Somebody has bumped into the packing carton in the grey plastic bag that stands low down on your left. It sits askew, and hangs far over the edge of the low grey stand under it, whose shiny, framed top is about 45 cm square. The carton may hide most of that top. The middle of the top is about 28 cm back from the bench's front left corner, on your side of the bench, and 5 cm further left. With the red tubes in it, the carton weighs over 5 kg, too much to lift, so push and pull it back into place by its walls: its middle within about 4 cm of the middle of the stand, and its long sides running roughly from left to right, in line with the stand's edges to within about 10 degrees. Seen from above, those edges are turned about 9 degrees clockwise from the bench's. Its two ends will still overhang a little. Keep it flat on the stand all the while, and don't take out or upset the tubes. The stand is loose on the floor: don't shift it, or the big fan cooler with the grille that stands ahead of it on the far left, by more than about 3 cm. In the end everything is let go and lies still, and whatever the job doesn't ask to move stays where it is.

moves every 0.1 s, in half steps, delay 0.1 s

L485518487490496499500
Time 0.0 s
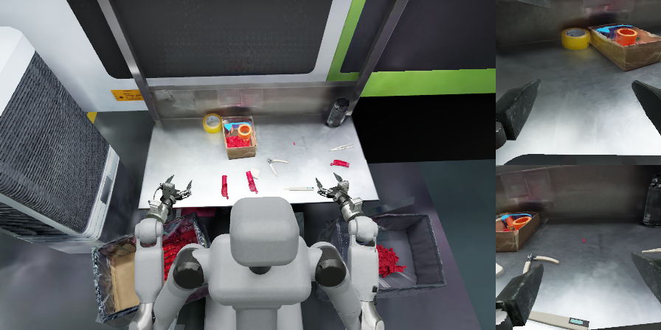C560 R588776400471528591595498531089e604786244 L425777396523529593597502476088e414785241

L470534472480492499500
L451556449468484498500e478446459
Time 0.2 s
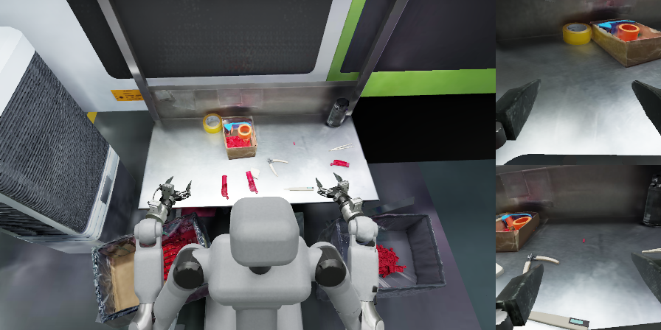C560 R588776400471528591595498531088e604786244 L423780394521534592597500477088e414784240

L440574432460480498500e443388439
L443590419454480499500
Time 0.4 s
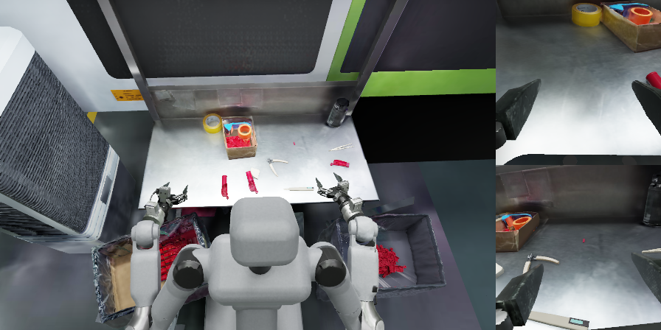C560 R588776400471528591595498531088e604786244 L417786389516544588599496484088e411777236

L449594411452482501500
L461592408452482499500e435334472
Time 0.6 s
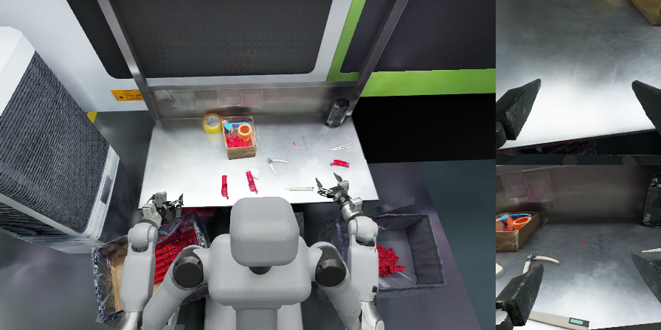C560 R588776400471528591595498531088e604786244 L413792383512554583599493490088e406767231

L467590404452482499500e440342493
L480590401450482499500
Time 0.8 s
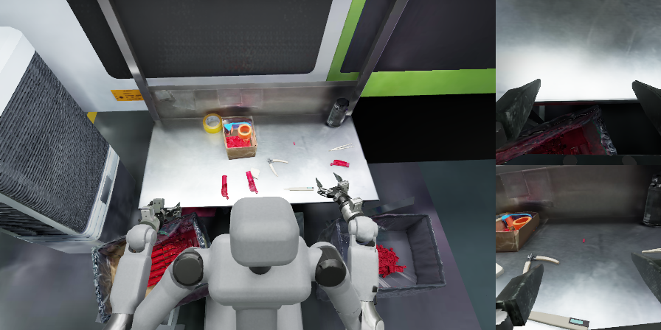C560 R588776400471528591595498531088e604786244 L408804372506570571600491501088e398748228

L488586399452480499500
L502580402454482499500e456408540
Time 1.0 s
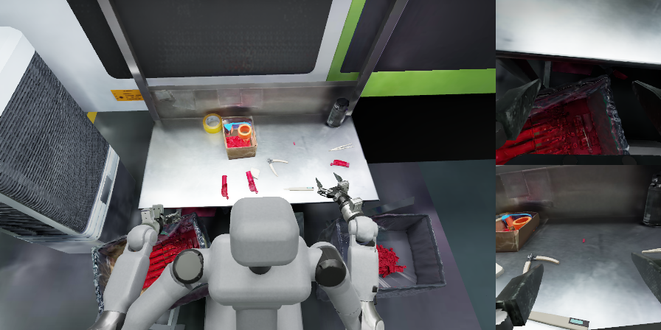C560 R588776400471528591595498531088e604786244 L405813362501581558599491510088e393736229

L510578400452482497500e453426551
L522574403452482497500
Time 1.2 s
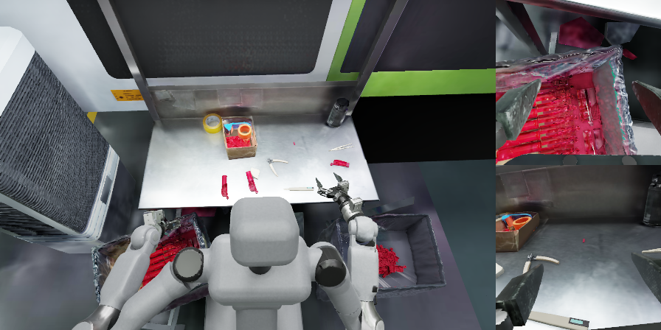C560 R588776400471528591595498531088e604786244 L406821351499590544598492519088e389728233

L529568406454482497500
L545564408454482495500e447482587
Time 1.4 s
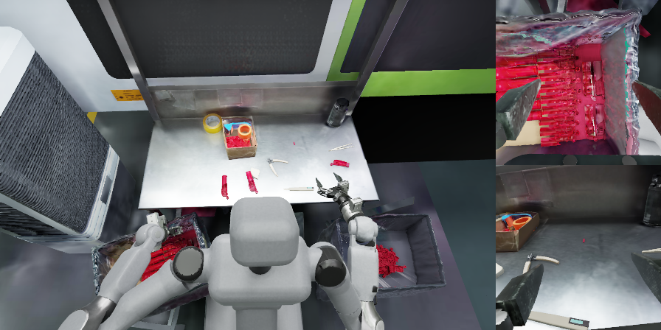C560 R588776400471528591595498531088e604786244 L407828342497596528596495527088e384724240

L553562409454482495500e444490605
L531536446472492498500
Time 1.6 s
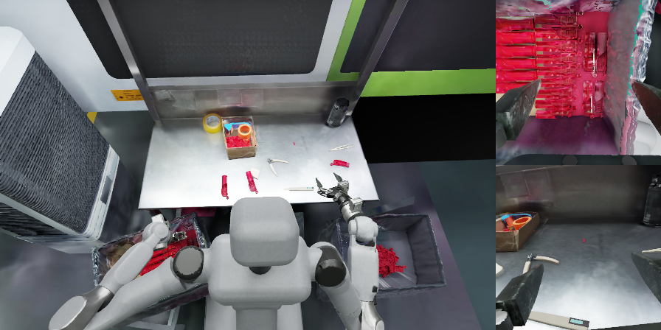C560 R588776400471528591595498531088e604786244 L413834333497599512594499535088e379723248

L507512480490500501500
hold
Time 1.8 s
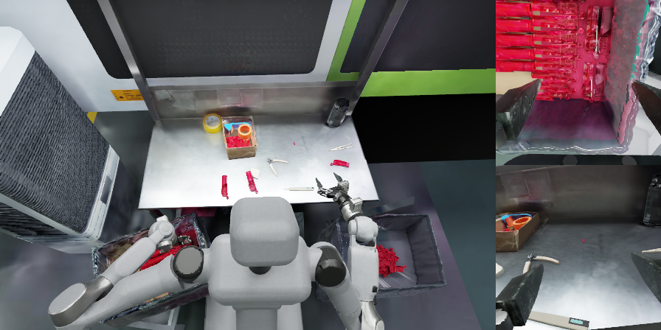C560 R588776400471528591595498531088e604786244 L415837328497600504593501536088e376723254

hold
hold
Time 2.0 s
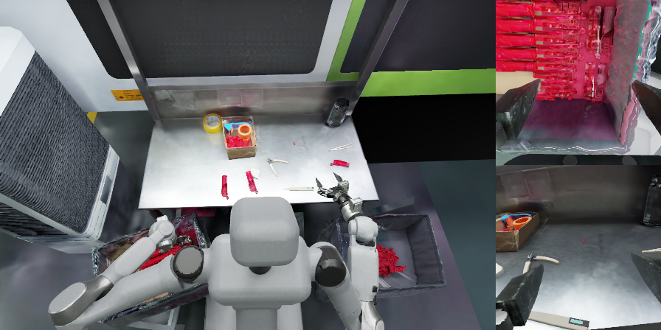C560 R588776400471528591595498531088e604786244 L415837328497600503593502536088e376723255

hold
L522510497500500496478
L542520496500500492478
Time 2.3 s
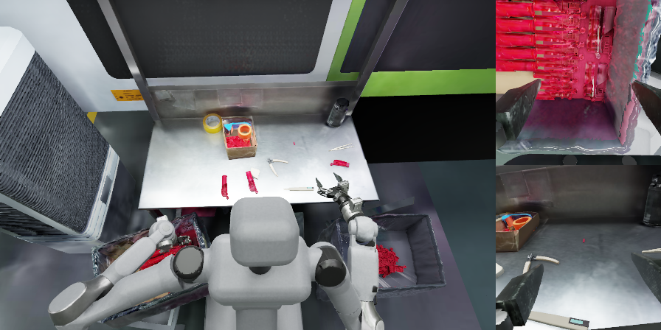C560 R588776400471528591595498531088e604786244 L416838328497600503593501537086e375723255

L561526491501502490483
L567530490501502490495
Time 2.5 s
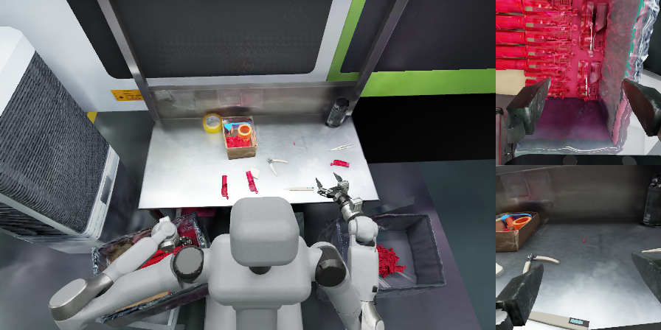C560 R588776400471528591595498531088e604786244 L420840328500600504593499537069e374723258

L573530488499504488500
L545518491498504492500e493516526
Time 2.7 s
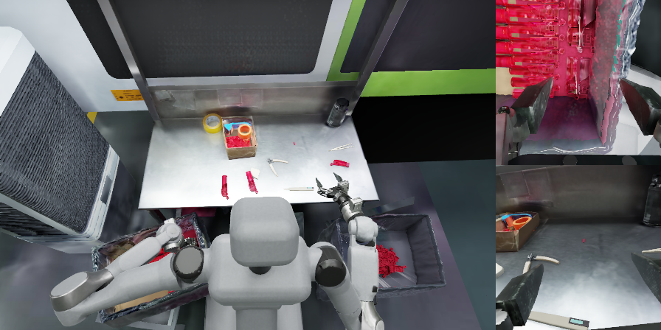C560 R588776400471528591595498531088e604786244 L427843327504600504593495537067e372723263

L541522490498502494500e492516530
L554530493500500492500
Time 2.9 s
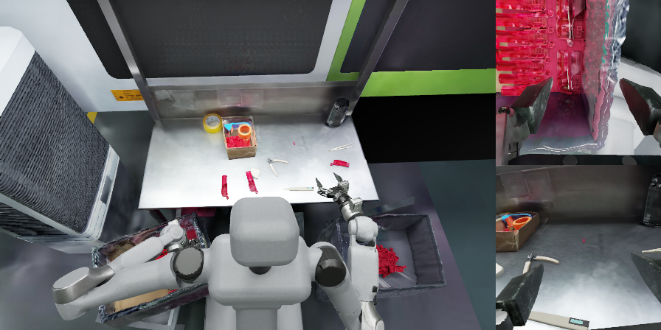C560 R588776400471528591595498531088e604786244 L431844326506600503593493535067e372724266

L567534488501504490500
L537522490498502494500
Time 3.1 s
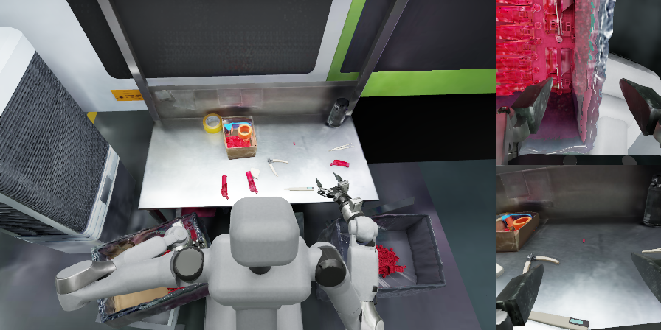C560 R588776400471528591595498531088e604786244 L436847326509600504593490536067e370726271

L519536479496502502500
L516554473498500506500
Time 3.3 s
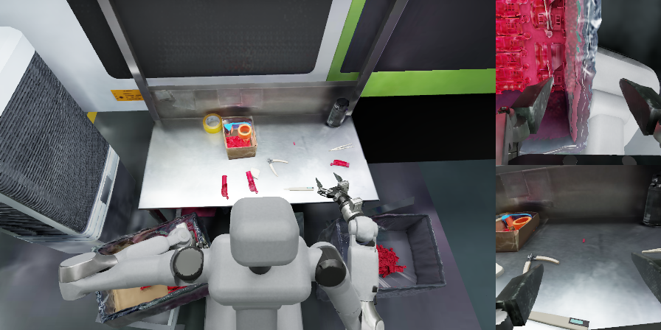C560 R588776400471528591595498531088e604786244 L441850325511599504593488535067e369726281

L520564459496502506500
L510540470496502504500
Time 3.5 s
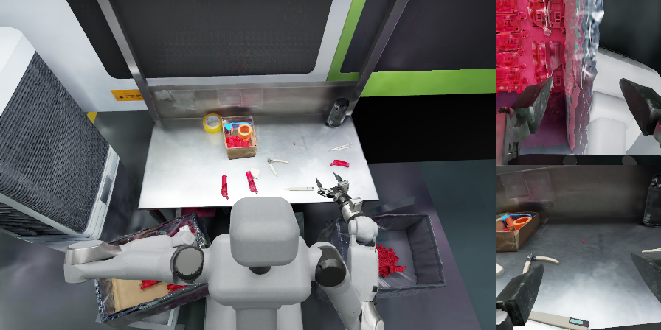C560 R588776400471528591595498531088e604786244 L443856323509600504593490535067e368726292

L506542472496502506500e518510609
L508554470498500508500e532524642
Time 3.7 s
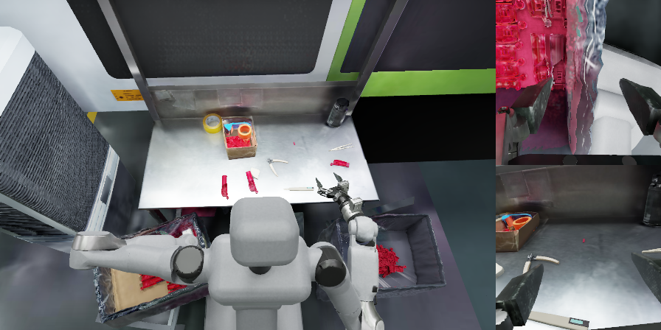C560 R588776400471528591595498531088e604786244 L445860320508600502593492535067e370728303

L506566460495504510500
L504542470496502506500
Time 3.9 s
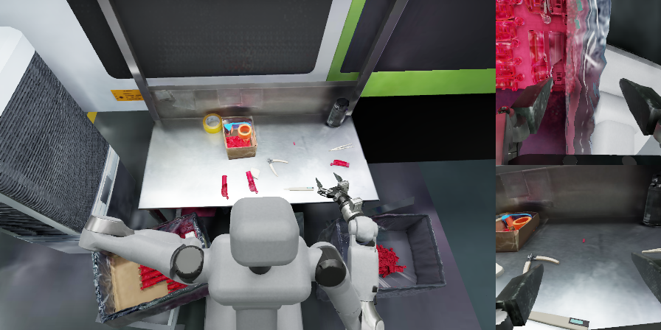C560 R588776400471528591595498531088e604786244 L446866317505600502593495535067e373731316

L497532478496500506500e530524568
L493532482498500508500e538524572
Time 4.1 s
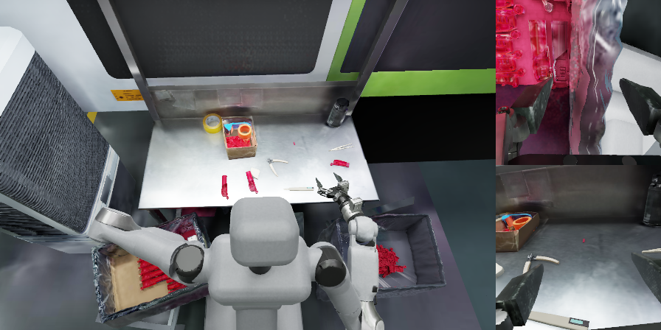C560 R588776400471528591595498531088e604786244 L446870314503600500594497535067e376734324

L479522481498502506500
L471508482
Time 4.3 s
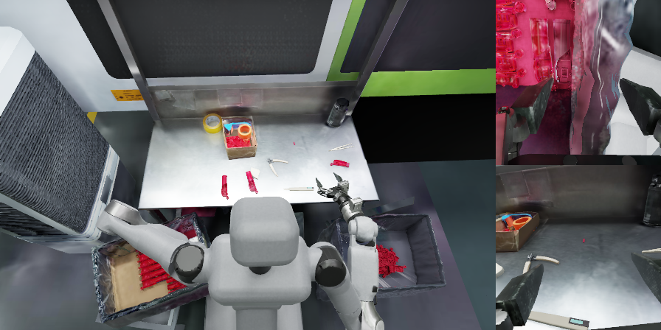C560 R588776400471528591595498531088e604786244 L445873313500600499594500535067e379736330

L471498486e494478496
L477494489e500478504
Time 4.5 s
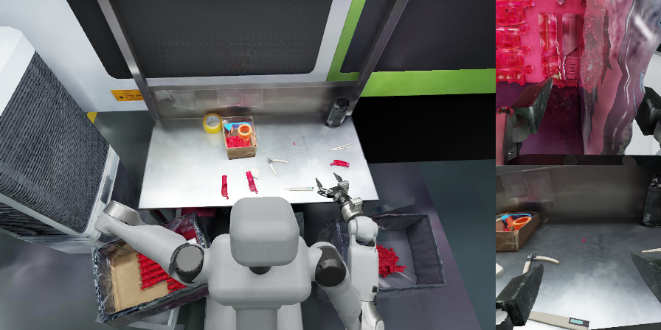C560 R588776400471528591595498531088e604786244 L443873311500600499594500535067e378735329

L479492475500504502500
L476492461498506504500
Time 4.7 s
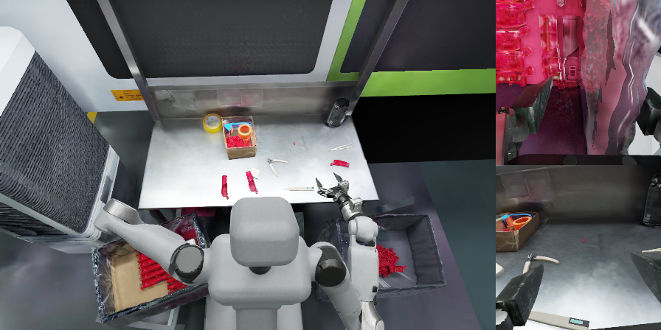C560 R588776400471528591595498531088e604786244 L442872311502600501594498534068e378733330

L473492440496506504500
L472492428494508504500
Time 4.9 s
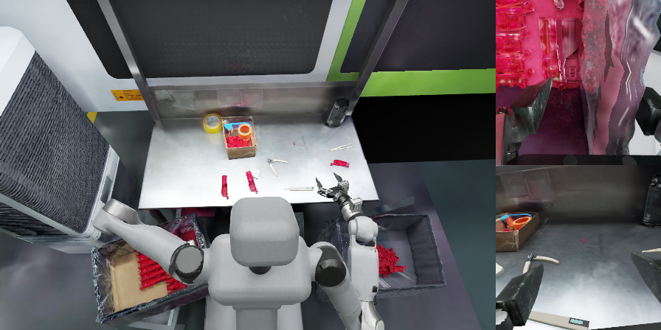C560 R588776400471528591595498531088e604786244 L442871310502600502595498532068e378732329

L470494422494508506500
L470494424494508506500
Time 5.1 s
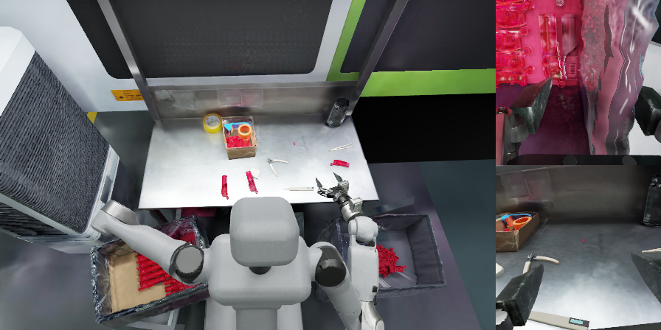C560 R588776400471528591595498531088e604786244 L440870305502600502596498528068e377732328

L466492420492510504500
L462492420492510504500e480494457
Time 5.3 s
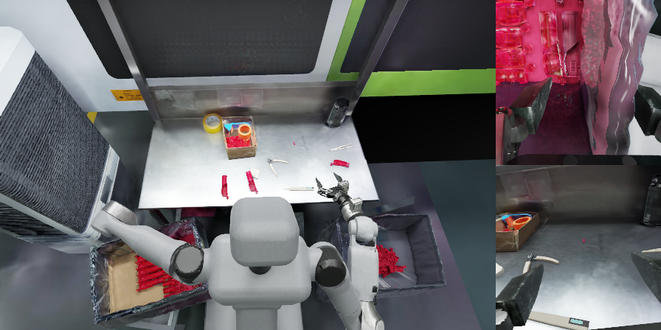C560 R588776400471528591595498531088e604786244 L439870300502600503597498525069e377732327

L460492424494508506500e477492445
L460492430496508506500
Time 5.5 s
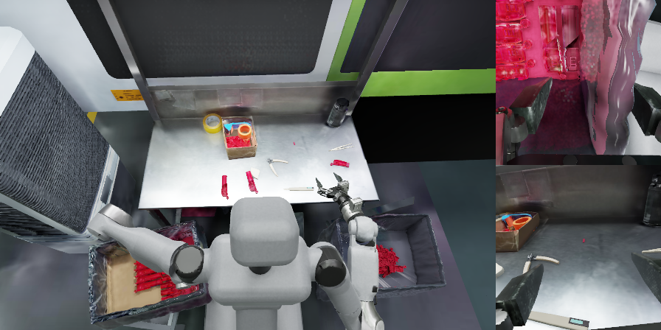C560 R588776400471528591595498531088e604786244 L437869294502600502598497521069e375731323

L471496446494504506500
L469496450494504506500e486490459
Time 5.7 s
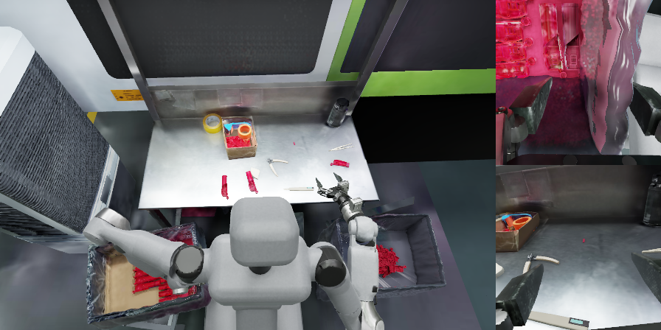C560 R588776400471528591595498531088e604786244 L435868289502600502598498518069e374731320

L468496456496506504500e483484449
L463496450494504506500
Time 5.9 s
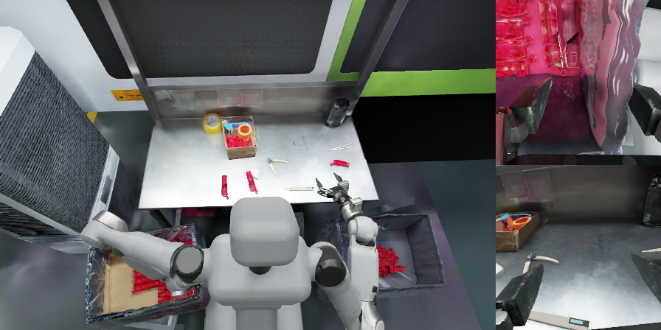C560 R588776400471528591595498531088e604786244 L434867287502600502599497516069e373730317

L472500464494504506500
L474502472496504506500e492492469
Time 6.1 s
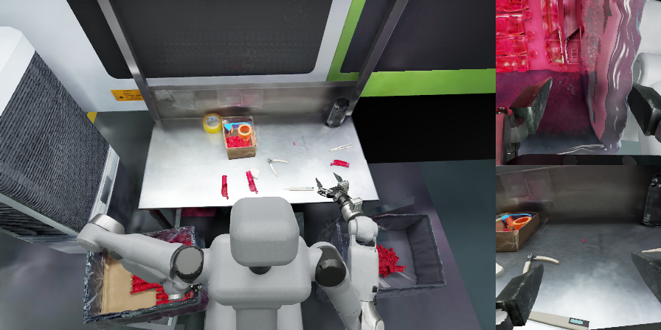C560 R588776400471528591595498531088e604786244 L432867284502600501599498515069e372728313

L472502472498504506500e490488465
L468500468496502506500
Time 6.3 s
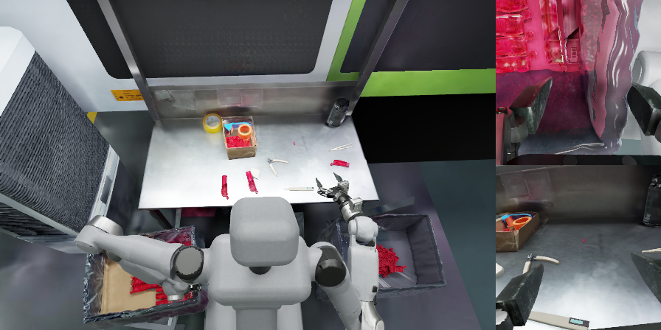C560 R588776400471528591595498531088e604786244 L432866283502600501599498513069e371728312

L468502468496502506500
L470502472496504506500e497492488
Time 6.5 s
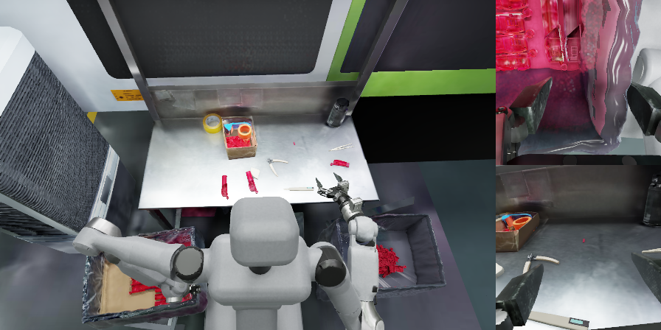C560 R588776400471528591595498531088e604786244 L431866281502600501599498512069e371727310

L470502472496504506500e497492486
L468502472496502506500
